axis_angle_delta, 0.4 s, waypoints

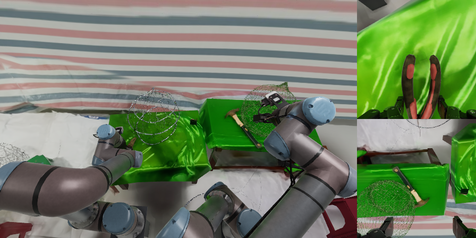R 374 -333 415, 49 0 -87, 1 100 0, 88. L 386 360 20, 16 -7 -98, 37 93 0, 54. Camera -88 26 1076, 56 2 -83, 5 -100 1

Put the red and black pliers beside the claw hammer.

left position: -8.8 -3.3 5.5; rotation: 0.00 0.01 -1.00 5.5; gripper: 1.4
